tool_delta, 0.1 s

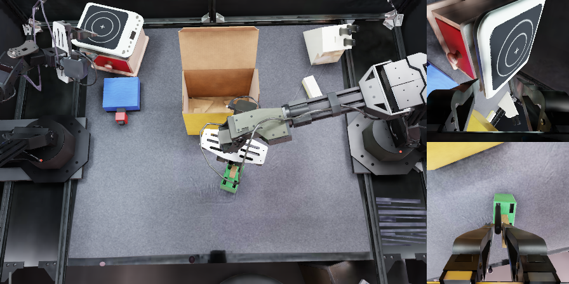R 37 874 211, -1 100 -3, 96 0 -29, 9. L -335 849 533, 60 59 54, 16 -75 64, 52. Camera 1010, -1 96 29, 100 1 0

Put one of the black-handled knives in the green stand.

R501500508499500499491 L500500500500500500501
